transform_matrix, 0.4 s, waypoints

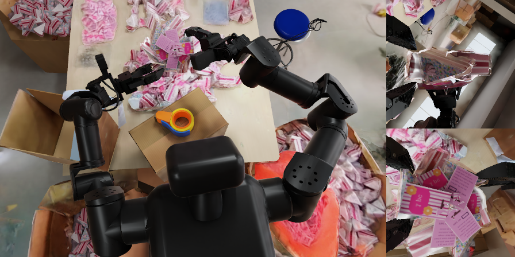R 590 -37 526, 56 55 -62, 64 19 74, 74. L 526 66 508, 32 -95 0, -75 -25 61, 64. Camera 3 27 1342, 30 -4 -95, -15 -99 0
right matrix: -0.529 0.639 0.559 0.590 0.814 0.193 0.548 -0.037 0.242 0.745 -0.622 0.526; gripper: 0.074
left matrix: 0.578 -0.752 0.317 0.526 0.192 -0.252 -0.948 0.066 0.793 0.609 -0.001 0.508; gripper: 0.064

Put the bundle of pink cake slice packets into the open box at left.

right matrix: -0.528 0.639 0.560 0.590 0.814 0.193 0.548 -0.037 0.242 0.745 -0.622 0.526; gripper: 0.034
left matrix: 0.573 -0.755 0.319 0.526 0.189 -0.257 -0.948 0.065 0.798 0.603 -0.005 0.507; gripper: 0.000
